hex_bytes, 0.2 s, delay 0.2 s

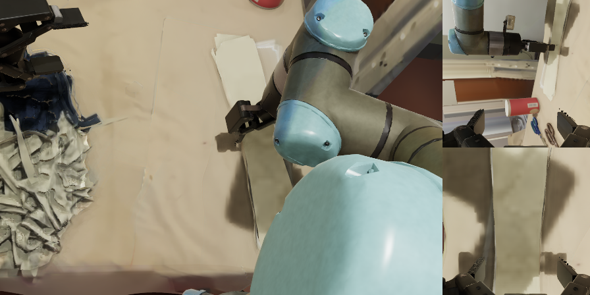R 265 819 410, 0 100 0, -98 0 -21, 88. L -39 624 411, 87 27 42, -24 96 -12, 88. Camera 858, 21 89 41, 97 -23 0

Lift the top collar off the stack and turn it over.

80180B82F800800800000800800800800800800000
